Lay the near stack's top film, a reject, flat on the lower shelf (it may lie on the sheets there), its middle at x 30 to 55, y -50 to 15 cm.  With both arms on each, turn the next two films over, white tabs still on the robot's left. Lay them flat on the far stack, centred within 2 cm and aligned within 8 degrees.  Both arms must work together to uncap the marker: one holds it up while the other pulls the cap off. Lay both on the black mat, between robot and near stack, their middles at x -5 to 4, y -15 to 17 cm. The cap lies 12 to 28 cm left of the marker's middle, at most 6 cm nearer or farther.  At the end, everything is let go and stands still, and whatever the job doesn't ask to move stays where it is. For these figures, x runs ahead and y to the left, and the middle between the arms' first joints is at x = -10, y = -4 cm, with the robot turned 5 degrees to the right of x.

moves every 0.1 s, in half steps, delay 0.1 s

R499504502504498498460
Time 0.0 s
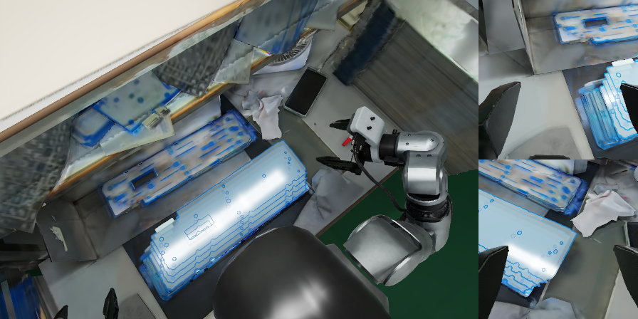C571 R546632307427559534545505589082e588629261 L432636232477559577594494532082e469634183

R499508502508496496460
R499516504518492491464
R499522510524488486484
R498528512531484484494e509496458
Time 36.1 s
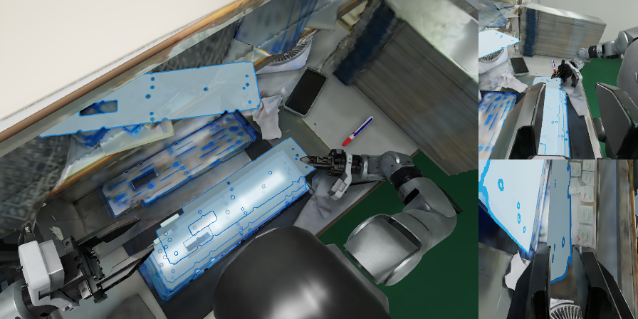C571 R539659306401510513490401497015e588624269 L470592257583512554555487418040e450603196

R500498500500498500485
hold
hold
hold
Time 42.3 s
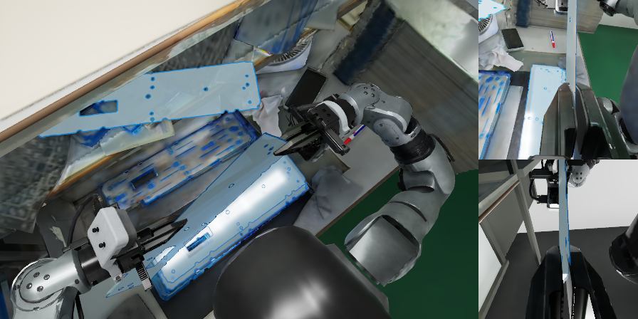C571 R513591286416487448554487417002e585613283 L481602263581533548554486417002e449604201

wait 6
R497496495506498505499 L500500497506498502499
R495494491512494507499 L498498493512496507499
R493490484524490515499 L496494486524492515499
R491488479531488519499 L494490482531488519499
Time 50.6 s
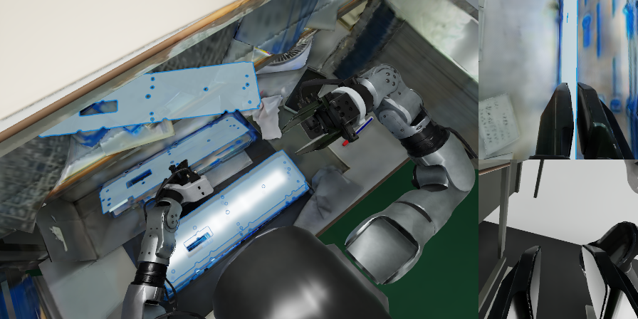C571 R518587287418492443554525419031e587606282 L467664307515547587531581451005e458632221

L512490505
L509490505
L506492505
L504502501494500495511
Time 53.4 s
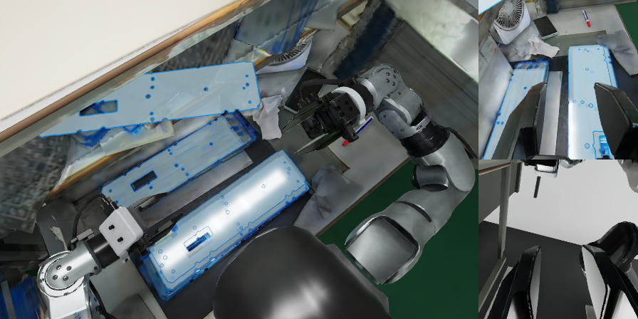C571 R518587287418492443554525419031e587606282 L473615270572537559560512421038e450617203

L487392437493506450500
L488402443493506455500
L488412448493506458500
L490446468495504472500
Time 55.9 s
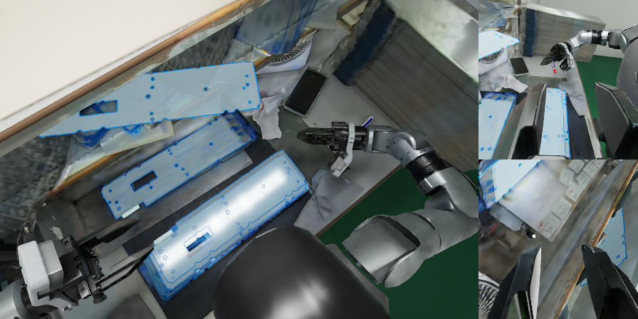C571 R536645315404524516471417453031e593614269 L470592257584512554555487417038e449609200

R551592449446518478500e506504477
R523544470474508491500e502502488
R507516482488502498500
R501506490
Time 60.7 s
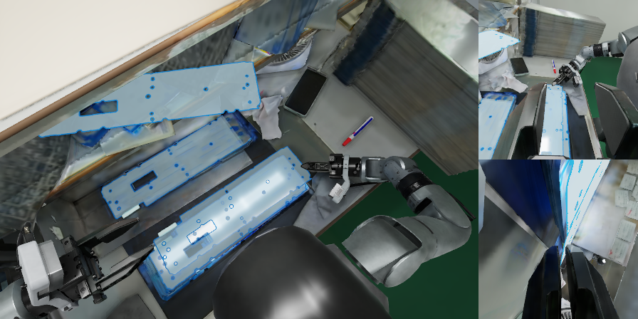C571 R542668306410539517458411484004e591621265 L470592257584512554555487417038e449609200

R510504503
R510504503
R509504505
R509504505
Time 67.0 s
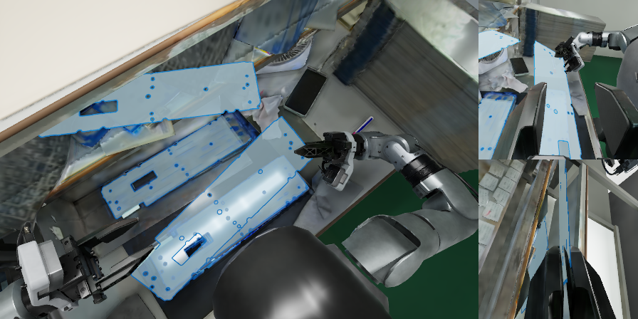C571 R527624300403484484522416450002e592615270 L470592257584512554555487417038e449609200

R466432497539486519499
R466434497539486519499
R468436494540486518499
R471440488540488518499
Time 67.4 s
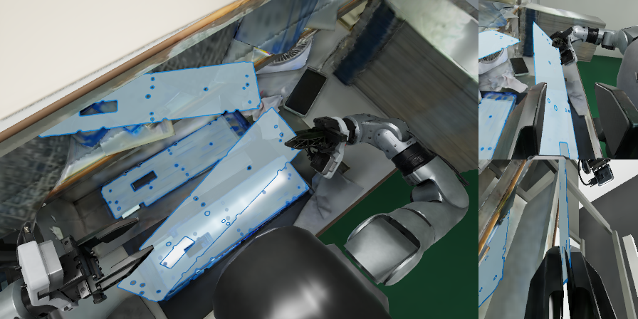C571 R521612299407478471537433435002e589616275 L470592257584512554555487417038e449609200

R477446478542490515499
R482448469544492513499
R485446464547494513499
R485446462545494514499
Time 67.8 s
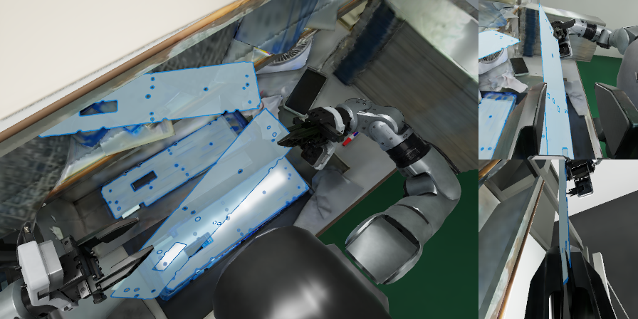C571 R517604296411478460545451426002e587615279 L470592257584512554555487417038e449609200

R487446463545494514499
R487448463545494514499
R490456471538496511499
R494466479528498510499
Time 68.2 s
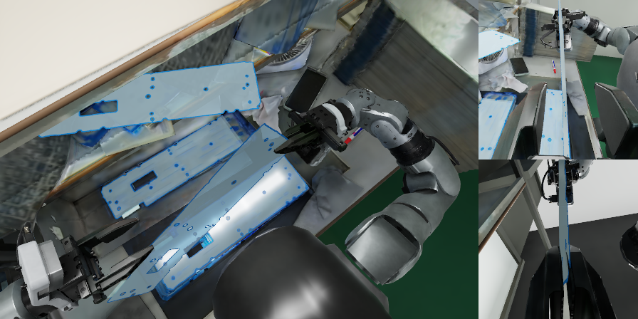C571 R514594288415484450553477418002e586613281 L470592257584512554555487417038e449609200

R498480490516500506499
R500488497509500505499
R500492503506502502499
R500494503505502504499
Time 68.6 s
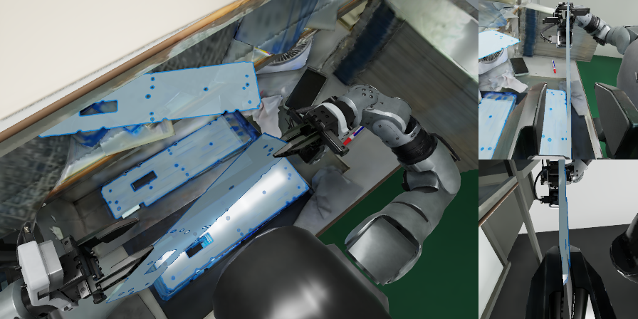C571 R513592286416487447554484418002e586612282 L470592257584512554555487417038e449609200

R500494503
R500494503
R500496503
hold
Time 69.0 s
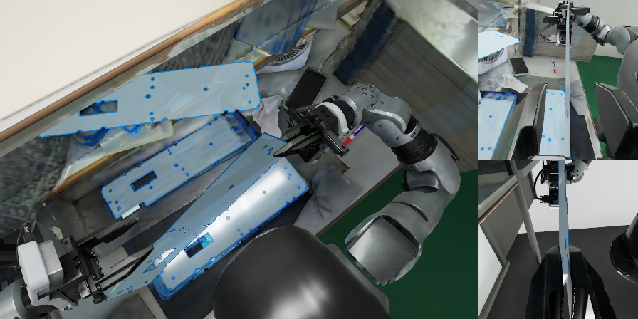C571 R513591286416487447554486417002e586612282 L470592257584512554555487417038e449609200

hold
hold
hold
L509506505497500503492
L516514508495500506492
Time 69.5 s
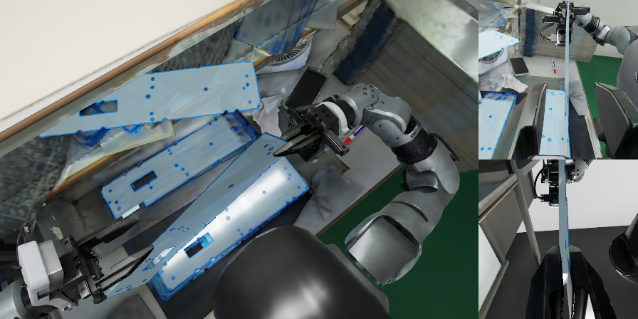C571 R513591286416487448554487417002e585612282 L470592257583512554555487417037e449608200

L528524516490504512500
L536528517488506514500
L528522513490504512500
L524522512491502511500
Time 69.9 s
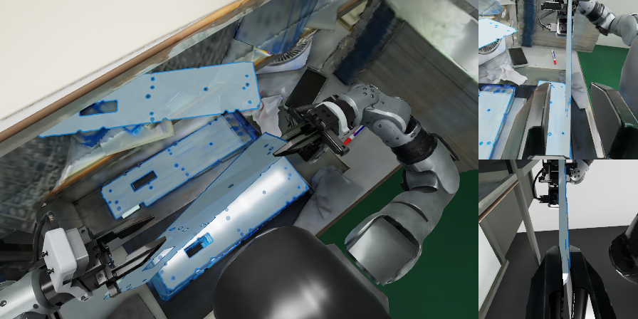C571 R513591286416487448554487417002e585612282 L474596260583521552555487418031e449608202

L521518512492504509500
L521518512494504508500
L518516510494502508500
L515512507496502507500e499492502
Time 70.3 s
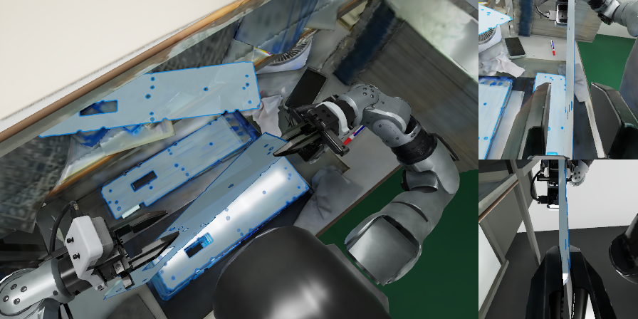C571 R513591286416487448554487417002e585612282 L477599262582528550555486417031e448608203

L513508506498502506500
L513508506497502503500
L513506506497502503500
L513506506497504503500
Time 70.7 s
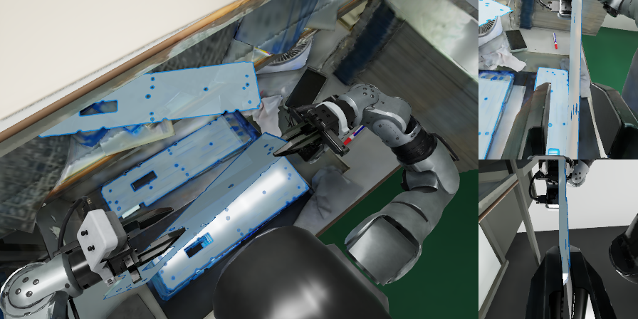C571 R513591286416487448554487417002e585612282 L479601263581532550556486418031e448607204

L512504505
L509502502499502502469
L504500501499502502469
L503498500500502500484
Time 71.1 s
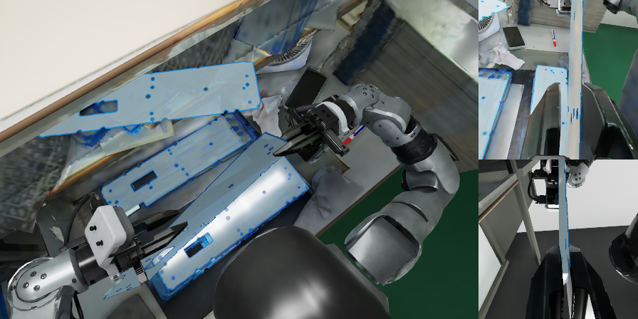C571 R513591286416486448554487417002e585612282 L480602263581534548555486417009e448606205

hold
hold
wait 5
R498498496507496504499 L500498497507498504499
R496496492513494506499 L498498493515496507499
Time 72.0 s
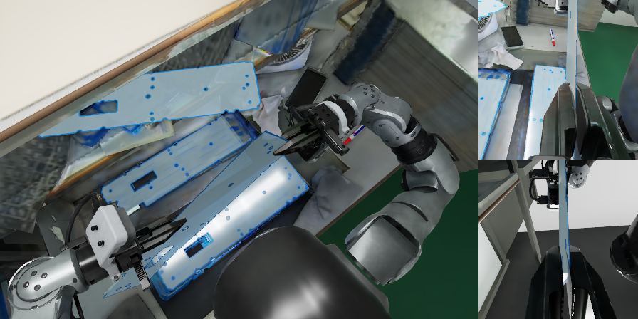C571 R513591286416486448554487417002e585612282 L481602263581534547554486417002e448607204

R494492485525490513499 L496496486525492513499
R494490479531488519499 L495492481533488520499
R494490476537486521499 L494490479539486522499
R494490476537486521499 L494490479540486523499
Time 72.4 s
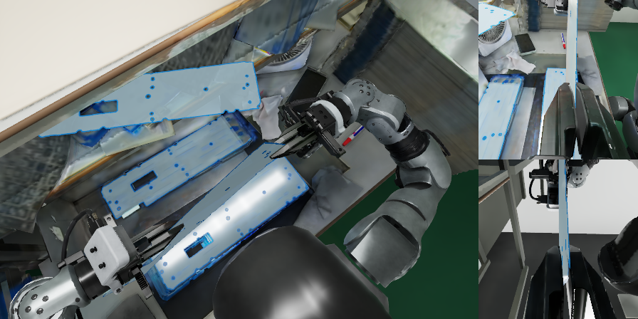C571 R511590284419489442558503419002e583613285 L480602261576532556559501419002e450610198

R495492481531488519499 L496490483535490521499
R497496485524490515499 L497490487526492519499
R499500492514494509499e500488503 L498494493515494513499
R500502494506498502499e506486500 L500498497508498506499
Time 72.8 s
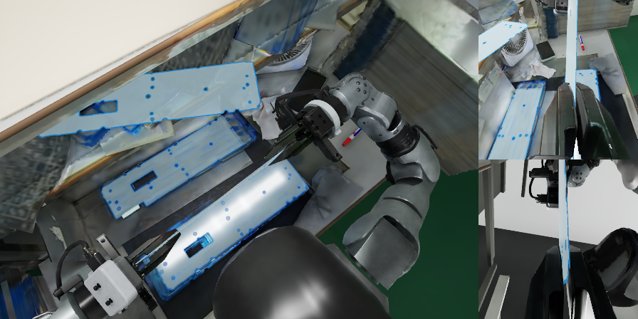C571 R510588281424492436562522424002e580614287 L479601258570528566562520425002e452614193

R500502497500498500530
R500502497500498500530
R500502500500500500520
hold
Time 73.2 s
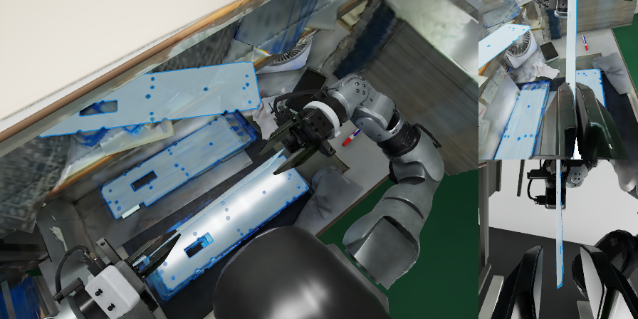C571 R510588280425492434563525426029e580612287 L479601258569528567563524426002e453615193

hold
hold
hold
R505498507500502500500
R511498512500506500500
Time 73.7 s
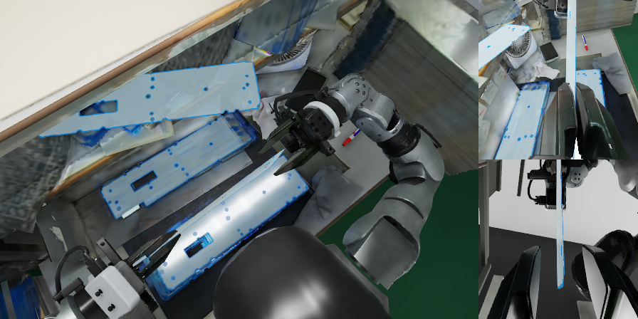C571 R511588280425492434562525426031e581612287 L479601258569528567562525426002e453615193

R516496516500508500500
R514494514500506500500e516482490
R513494513500506500500e515478492
R512492510
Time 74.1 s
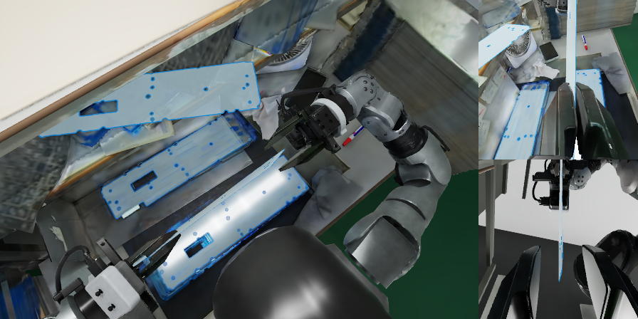C571 R512589282423493437560525424031e582611286 L479601258569528567562524426002e453615193

R512490510499504504500
R511492509
R509494511499504502500
R508494509e509486492
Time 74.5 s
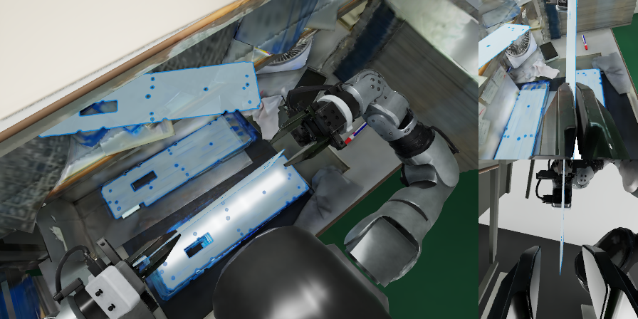C571 R514588284421493439558525423031e584609284 L479601258569528567562524426002e453615193

R508496509497504500500e511484493
R508494506
R508492506500504503500
R508492506
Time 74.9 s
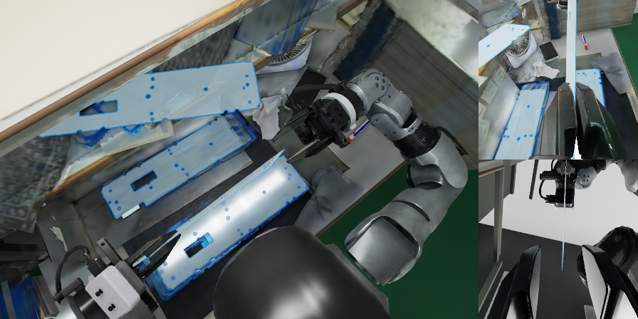C571 R515588285420493440557524421031e585608283 L479601258569528567562524426002e453615193

R509494508
R509496508499502502500
R506496508497504500500
R506496508e508486494
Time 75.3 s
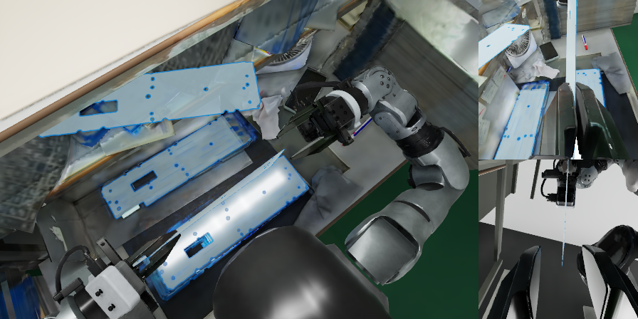C571 R517587286419493442555526421031e586607283 L479601258569528567562524426002e453615193

R506496508e508484494
R508494506500504503500
R506492505
R503494503
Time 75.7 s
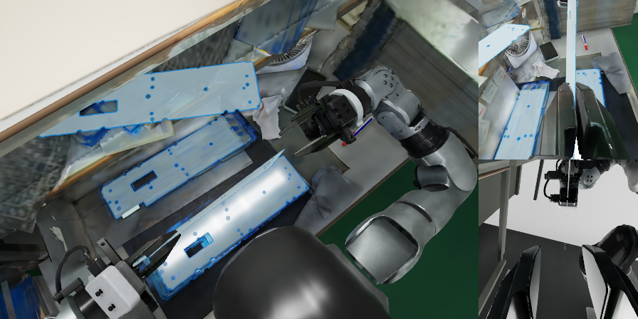C571 R518588287418493443554525419031e587606282 L479601258569528567562524426002e453615193

R502496501
hold
R500498503
R500498503
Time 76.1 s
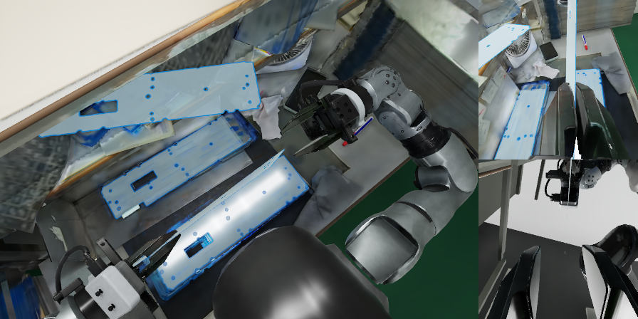C571 R518587287418493444553525419031e587606282 L479601258569528567562524426002e453615193

L500510506502496507499
L501522511504494511499
L502544525509490523499
L505558535513486532499
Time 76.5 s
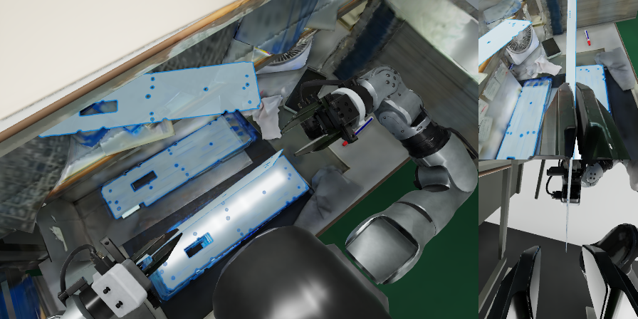C571 R518587287418492444553525419031e587606282 L479604259566530569563528428002e453617192

L505570541513484537499
L507572542513484540499
L505546528511490527499
L505546528511490527499
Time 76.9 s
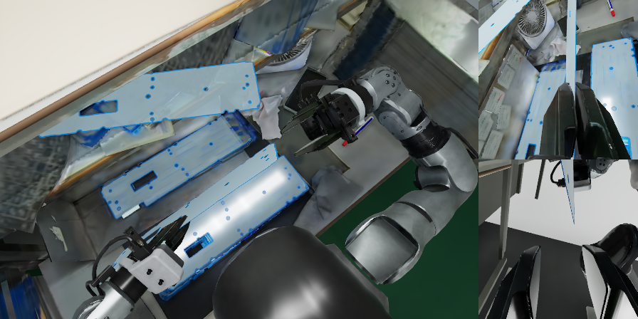C571 R518587287418492444553525419031e587606282 L479614265553537576562544435002e455621192

L503556534513486532499
L505544525509490523499
L501542533508494522499e496496505
L497548544508494522499e490498518
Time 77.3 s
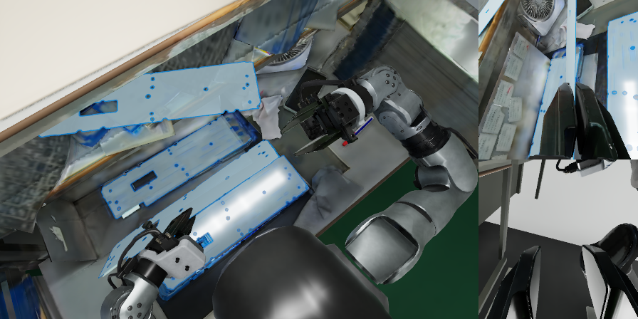C571 R518587287418492444553525419031e587606282 L480624271540541582557559443002e456624192

L497550541506494521499
L493552546503496518499
L489550553503498518499
L484556562502498520499
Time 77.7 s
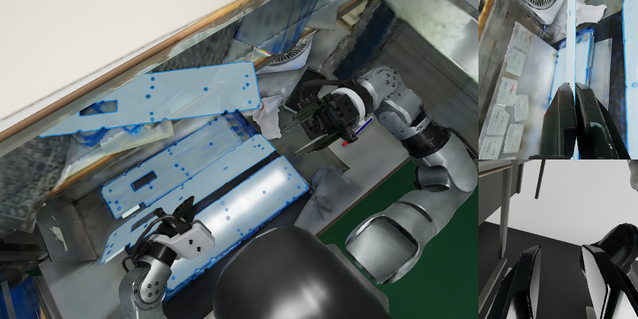C571 R518587287418492444553525419031e587606282 L479631277533543584552566446002e455624195

L491542539500498513499
L491540539500498513499
L489540548501500514499
L484548562503500518499
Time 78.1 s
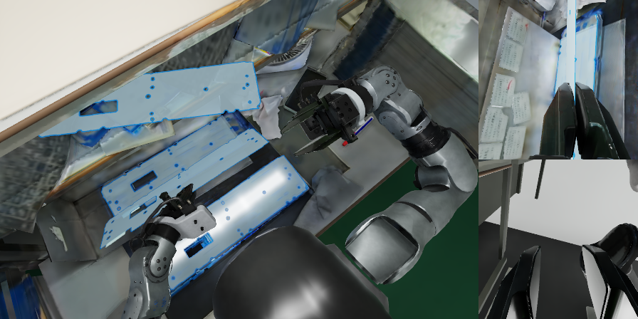C571 R518587287418492444553525419031e587606282 L476639285528546584547570447002e454627202

L489534541503500513499
L489534541503500513499
L489536551504500517499
L487544562505498519499
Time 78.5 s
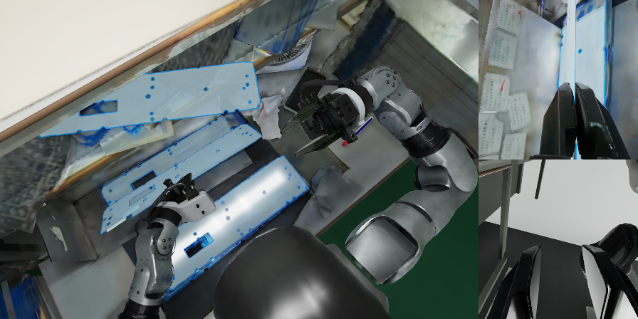C571 R518587287418492444553525419031e587606282 L473648295523548585541575447002e455630210

L484552560506498518499
L482554556507500516499
L488534537505502512499
L492524528506502508499
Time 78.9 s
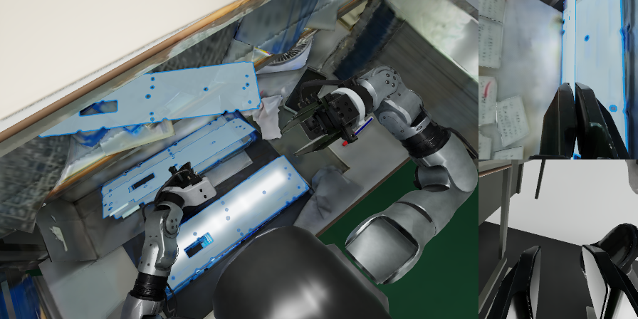C571 R518587287418492444553525419031e587606282 L470658304517548586534579449002e458633218

L495520525507502504499
L499514523506502502499
L501504517506502502499
L506502508
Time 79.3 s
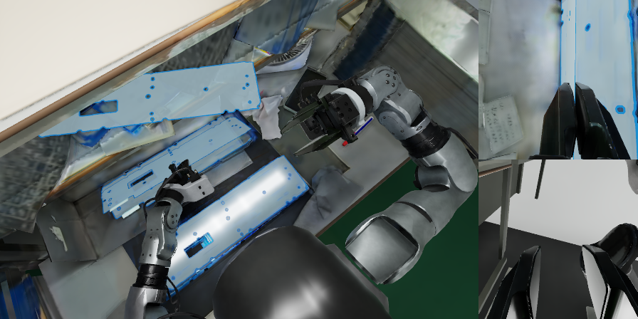C571 R518587287418492444553525419031e587606282 L468662307516546587532581451002e459634220

L509500505
L509498505500502500514
L509498505498502499511
L509494505501502498506
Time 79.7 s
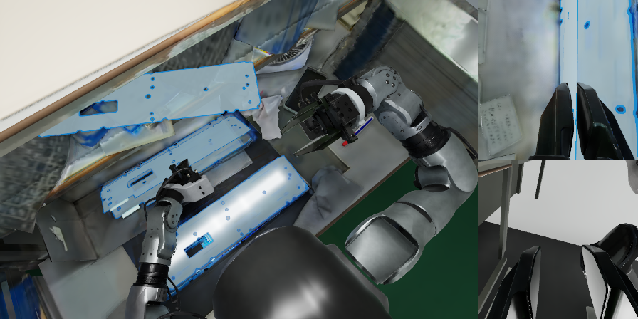C571 R518587287418492444553525419031e587606282 L467664307515547587531581451008e460634221

L510490506
L508490506
L506490505
L504500501495502496512
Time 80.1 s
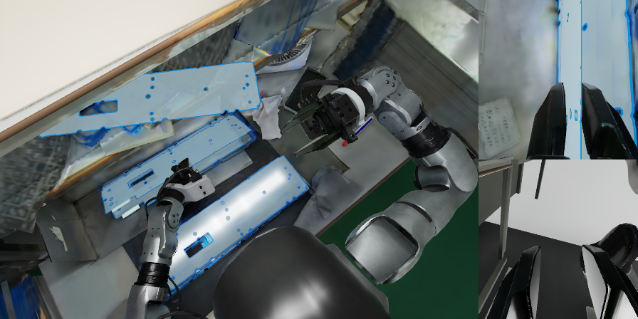C571 R518587287418492444553525419031e587606282 L468664308516547587531581451011e460634221

L505510497488502493512
L508524491476500482509
L506534487467498477500
L504532485464498475500
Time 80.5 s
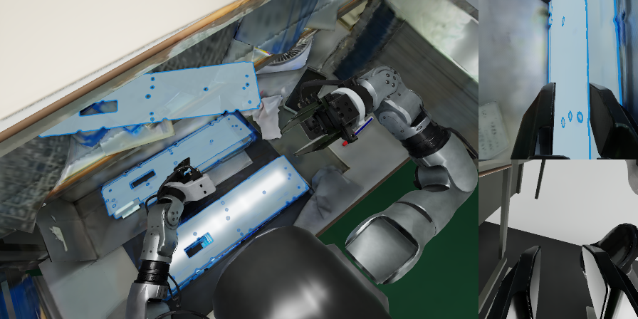C571 R518587287418492444553525419031e587606282 L470666307520553582535574443024e460633222

L504528485462498476500
L508518481470498480500
L511512478479498485500
L512502473488498493500
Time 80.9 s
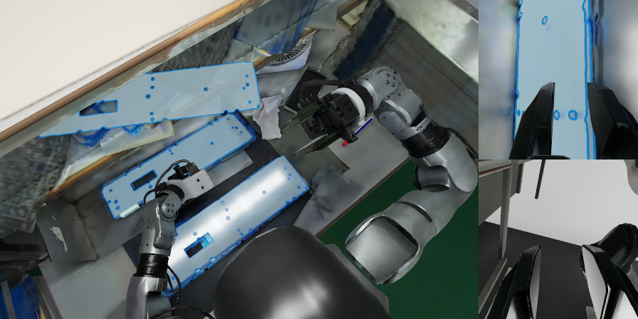C571 R518587287418492444553525419031e587606282 L472670304527565571544557430025e460633225

L513496472494498498500
L514472470502500501500
L517450473507500504500
L521442475505496494507e496506471
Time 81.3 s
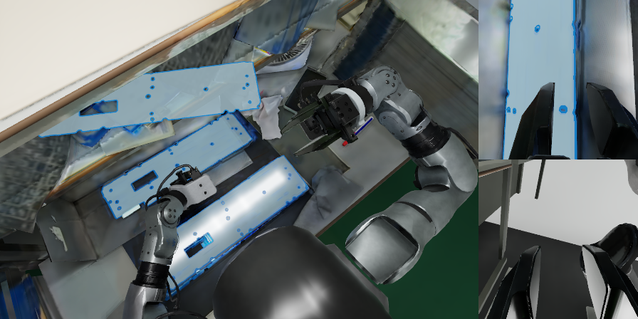C571 R518587287418492444553525419031e587606282 L474667299528567569545555429025e459633221

L526444475503490481507e504512477
L521458481498486472500
L521470484494484466500
L523482485491484461500
